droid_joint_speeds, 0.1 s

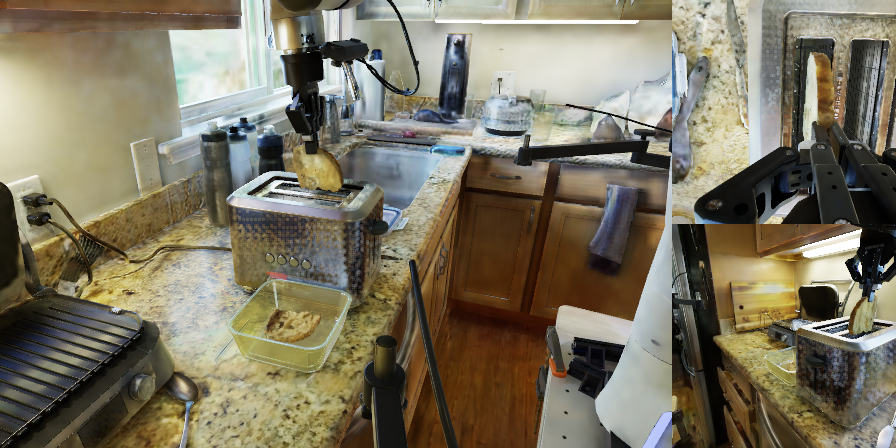R joints -13 12 6 -96 -3 102 -14, 591 -87 270, -10 -1 -99, -13 99 1, 8. Camera 180 620 482, 42 -81 -41, -89 -46 0

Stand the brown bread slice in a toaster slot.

[0.00, 0.08, 0.00, -0.19, -0.01, 0.27, 0.01, 0.91]
